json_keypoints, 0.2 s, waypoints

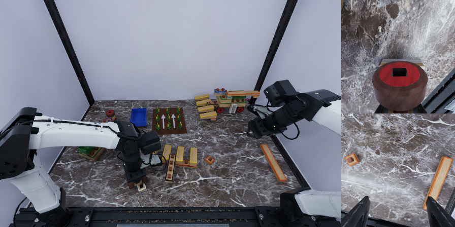R 242 -328 200, 40 11 -91, 27 -96 0, 63. L 125 146 69, -2 4 -100, -90 -43 0, 31. Camera -179 3 660, 76 1 -65, 0 -100 -1
{"right": {"points": [193.7, -341.8, 309.5, 230.9, -288.0, 200.6, 253.0, -368.1, 200.3]}, "left": {"points": [126.8, 141.6, 188.9, 102.0, 135.4, 69.0, 147.9, 157.4, 69.1]}}

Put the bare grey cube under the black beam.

{"right": {"points": [193.7, -341.8, 309.5, 230.8, -287.6, 200.6, 253.2, -368.5, 200.3]}, "left": {"points": [125.5, 138.1, 189.1, 115.8, 136.7, 69.0, 134.0, 145.0, 69.1]}}
